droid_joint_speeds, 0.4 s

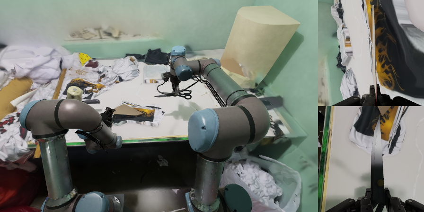R joints 95 -70 80 -100 -90 90, 618 -110 228, 0 0 -100, 99 10 0, 26. L joints 89 -50 130 -233 -107 286, 616 344 76, 85 -31 -43, -36 26 -90, 3. Camera -82 15 930, 65 -1 -76, -5 -100 -2

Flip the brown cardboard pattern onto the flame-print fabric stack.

[0.00, 0.00, 0.00, 0.00, 0.00, 0.00, 1.00, 0.00, 0.00, 0.00, 0.01, 0.01, -0.02, 0.72]
